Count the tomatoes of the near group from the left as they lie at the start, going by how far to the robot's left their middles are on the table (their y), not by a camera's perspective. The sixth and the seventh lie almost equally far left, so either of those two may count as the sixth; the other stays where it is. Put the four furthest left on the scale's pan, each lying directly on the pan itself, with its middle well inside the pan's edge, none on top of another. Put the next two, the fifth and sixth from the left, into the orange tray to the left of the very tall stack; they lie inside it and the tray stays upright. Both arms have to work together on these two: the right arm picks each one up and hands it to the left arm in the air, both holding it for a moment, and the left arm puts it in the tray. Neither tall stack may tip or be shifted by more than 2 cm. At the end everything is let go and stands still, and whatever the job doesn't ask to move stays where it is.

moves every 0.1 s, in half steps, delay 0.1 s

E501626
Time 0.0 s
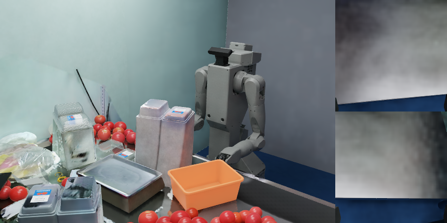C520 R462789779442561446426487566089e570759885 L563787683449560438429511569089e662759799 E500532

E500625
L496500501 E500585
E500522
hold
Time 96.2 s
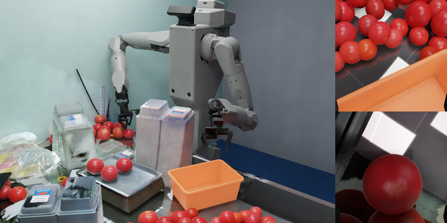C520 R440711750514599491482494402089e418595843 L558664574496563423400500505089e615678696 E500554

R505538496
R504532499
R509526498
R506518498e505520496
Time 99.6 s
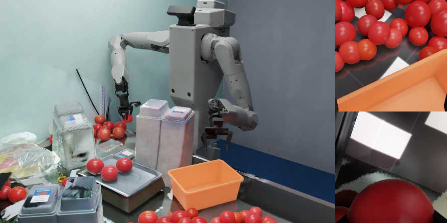C520 R442692738516598489469494405055e417593842 L558664574496563423400500506089e615678696 E500554

R509456414496512495490
R506462425496512495490
R502474452497508497490
R496474451497510497490
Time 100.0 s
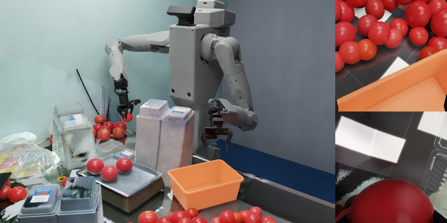C520 R444685723517597485461493408055e413600832 L558664574496563423400500506089e615678696 E500554

R494470443497514497490e492528465
R486462426496516498490e489534455
R500478450496508498490
R506488464502506493490
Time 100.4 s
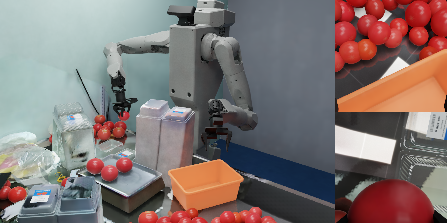C520 R440678710516597480452490413055e411605826 L558664574496563423400500506089e615678696 E500554

R493476448501512494490
R481466427497516497490
R488468442494508499490
R491472448496508498490
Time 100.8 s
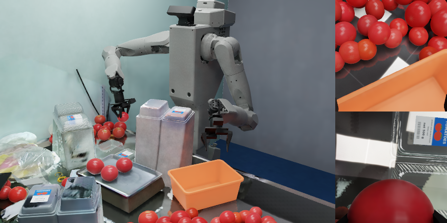C520 R440676702518596480446493416055e409609818 L558664574496563423400500506089e615678696 E500554

R484472446497514497490
R475466429497518497490
R485470445496510498490
R489472449496508495490
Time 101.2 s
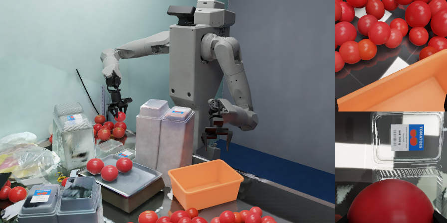C520 R436672692517596478438493422055e408612810 L558664574496563423400500505089e615678696 E500554

R481472446496512495490
R470468432497516497490
R482470447496510498490
R491474448496510498490
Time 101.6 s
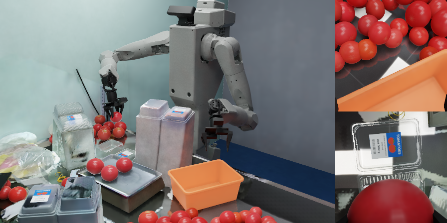C520 R432668681518595475432494427055e407614802 L558664574496563423400500505089e615678696 E500554

R488478442497512497490
R479476427497516497490
R488476445495510497490
R494482445496510495490
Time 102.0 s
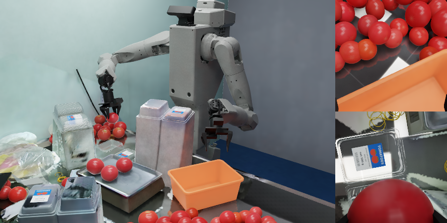C520 R430667673517595474426495433055e407617794 L558664574496563423400500505089e615678696 E500554

R493492441499512496490
R485492422497516497490
R498484442496508498490
R504490445496508495490
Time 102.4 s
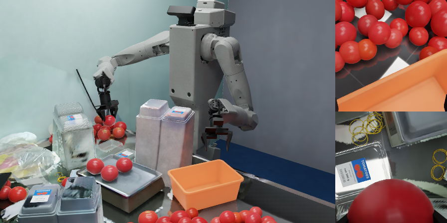C520 R427666661517594471420495440055e407620785 L558664574496563423400500505089e615678696 E500554

R499496436497512497490
R485496416496516498490
R485482429494512499490e486446442
R500486428494510499490e493462438
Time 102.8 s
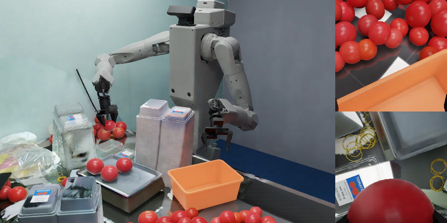C520 R428670651517594469416498446055e405614775 L558664574496563423400500505089e615678696 E500554

R508498428494512499490
R506514425496514498490
R512510451497506497490
R518516456499506496490
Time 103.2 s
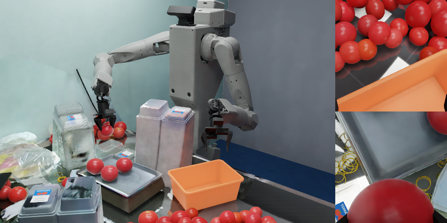C520 R428671637515592465412496453055e406611764 L558664574496563423400500505089e615678696 E500554

R515524449499512496490e514502452
R509534436499514498490e520508439
R517514455499506498490
R521514454497504497490
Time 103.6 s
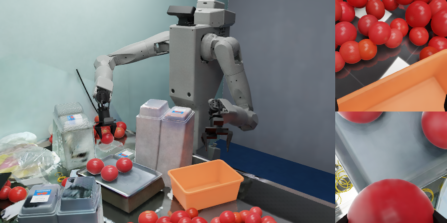C520 R428678630513593464408498460055e408613756 L558664574496563423400500505089e615678696 E500554

R518524446496508495490
R506540438497514497490e527508444
R516530463499508496490e512490459
R517536480500502497490
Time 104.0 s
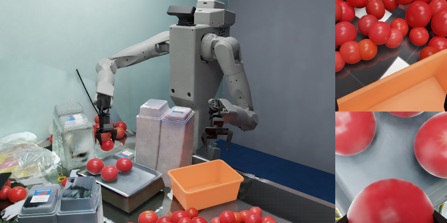C520 R432685620512592462406499466055e413617747 L558664574496563423400500505089e615678696 E500554

R505524472495504497490
R491534476497508500490
R498542488499506498490
R509532498e504494489
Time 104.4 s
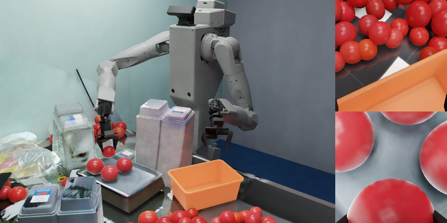C520 R432691615512591460405500469055e415618743 L558664574496563423400500505089e615678696 E500554

R509522498e500486490
R501508494
R492490481
R494498489
